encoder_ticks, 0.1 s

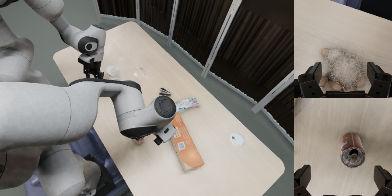R joints 4 -21 -14 -163 12 138 16, 336 -262 161, -4 23 -97, -98 -20 -1, 85. L joints -30 4 27 -159 -19 135 127, 259 210 51, -43 -19 -88, -40 92 0, 62. Camera 168 -505 923, 30 43 -86, 83 -56 1
2095,1810,1893,195,2183,3613,2233,85,1711,2088,2355,234,1830,3586,3489,62

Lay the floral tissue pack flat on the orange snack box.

2146,1968,1901,320,2187,3633,2141,85,1735,1972,2372,247,1941,3481,3405,62
